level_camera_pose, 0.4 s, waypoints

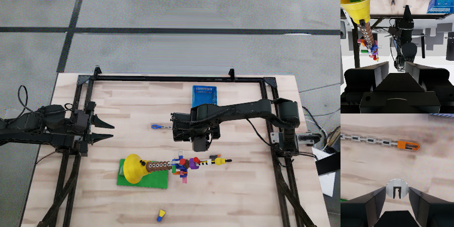R 97 975 332, -9 100 2, 99 8 9, 37. L -209 796 294, 97 24 -2, 2 0 100, 26. Camera 1045, 0 91 42, 100 0 0
R524744333491600502599508509037 L448699324597524498502500600026

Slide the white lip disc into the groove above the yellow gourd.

R523707337453585523586539532000 L448699324597524498502500600028
